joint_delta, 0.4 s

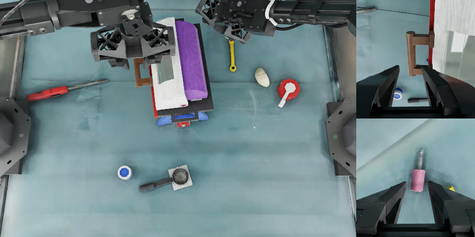R joints -34 26 11 -29 42 107, 315 -114 24, 41 1 -91, -49 -84 -23, 27. L joints 17 10 -1 1 83 -79, 125 91 185, 1 6 -100, 12 -99 -6, 28. Camera -155 2 783, 26 0 -97, 1 -100 0

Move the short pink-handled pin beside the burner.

R499498496508507492473 L500500500500500500502
